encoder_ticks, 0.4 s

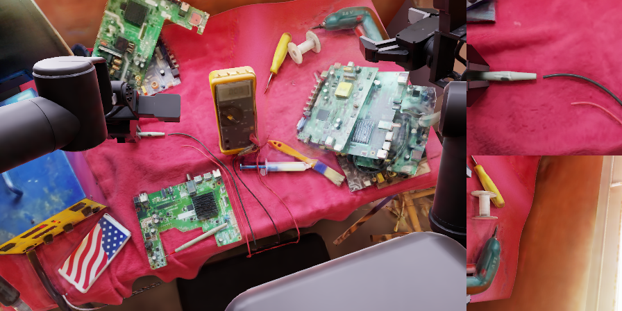R joints -2 -11 -16 -135 20 73 52, 467 -329 178, 81 22 -55, 27 -96 0, 107. L joints -97 36 -129 -96 28 34 -43, 453 193 14, 1 0 -100, -96 27 -1, 10. Camera 149 50 776, 25 -7 -97, -28 -96 0
2029,1920,1862,512,2280,2877,2642,107,944,2458,577,952,2372,2437,1558,10

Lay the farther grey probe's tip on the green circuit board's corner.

2029,1920,1862,512,2280,2877,2642,107,921,2476,635,897,2479,2587,1588,0
